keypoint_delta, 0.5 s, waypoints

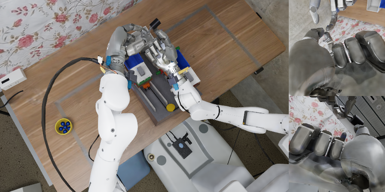R 40 697 399, -43 -89 13, 62 -40 -68, 27, tips -61 -143 236, -58 -178 236, -29 -143 139, -8 -143 134, 11 -149 126. L 14 674 376, 77 49 40, -60 38 70, 1, tips -56 161 215, -58 171 217, -33 153 124, -12 156 120, 8 161 112. Camera 1205, 0 97 24, 100 0 0

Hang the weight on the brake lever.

R606441546464517444459530423t500500500 L507503504501504493495509499t500499500i500500500m500500500
